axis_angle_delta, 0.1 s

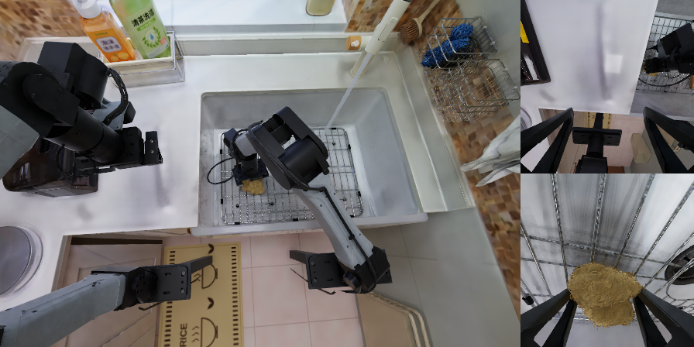R 307 -20 -202, -17 -5 -99, 24 -97 1, 73. L 256 228 156, 7 1 -100, 11 -99 0, 96. Camera 77 -12 583, 31 -5 -95, -7 -100 3

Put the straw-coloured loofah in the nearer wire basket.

right position: 0.7 0.4 2.7; rotation: 0.08 -0.97 -0.21 1.7; gripper: 6.3
left position: 0.0 0.0 0.0; rotation: -0.95 0.03 0.30 0.1; gripper: 9.7
